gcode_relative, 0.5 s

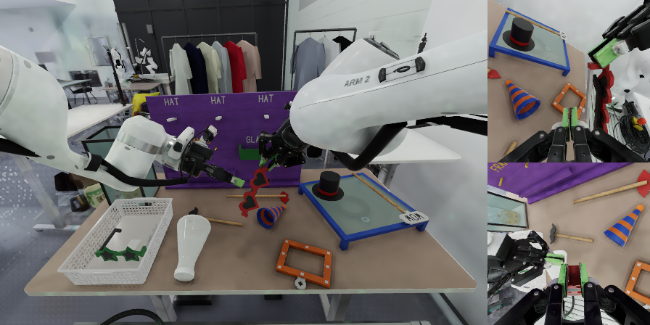R 433 -65 272, 41 46 -79, -1 -86 -51, 15. L 443 13 207, -16 -90 -41, -85 -9 52, 0. Camera -74 -17 558, 88 2 -48, 1 -100 -4

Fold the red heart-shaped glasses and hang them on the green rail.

T1 G91 G1 X15.5 Y3.7 Z12.4 A-2.0 B-2.1 C-0.5 S0.1
T2 G91 G1 X9.8 Y57.7 Z-14.0 A2.9 B-3.0 C-1.6 S29.5
